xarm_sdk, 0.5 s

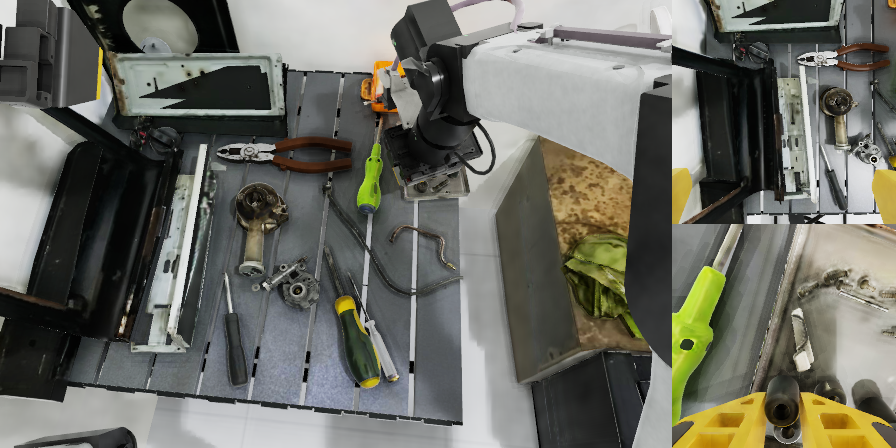R 404 -45 28, 23 11 -97, 42 -91 0, 15. L 273 270 310, 46 -2 -89, -1 -100 2, 94. Camera 48 3 555, 45 9 -89, 10 -99 -5
right.set_servo_cartesian([404.0, -44.8, 27.6, -179.8, -14.8, 24.9])
right.set_gripper_position(134)
left.set_servo_cartesian([273.1, 270.1, 310.1, 179.0, -27.4, 0.0])
left.set_gripper_position(850)

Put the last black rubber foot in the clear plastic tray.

right.set_servo_cartesian([407.1, -43.4, 29.7, -179.8, -15.2, 24.8])
right.set_gripper_position(0)
left.set_servo_cartesian([273.1, 270.0, 310.2, 179.0, -27.4, -0.1])
